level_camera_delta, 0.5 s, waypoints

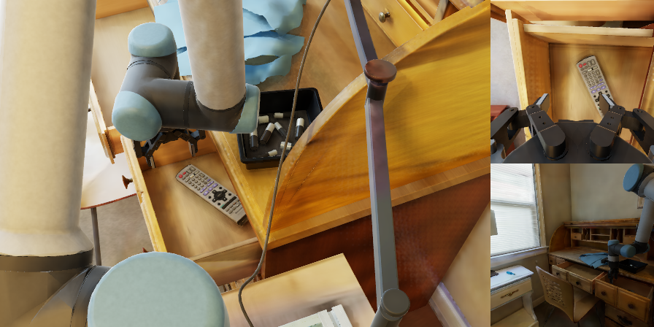R -150 892 705, 1 100 -4, 93 0 36, 75. Camera 854, 0 79 61, 100 0 0

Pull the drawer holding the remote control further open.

R489510491499500500501
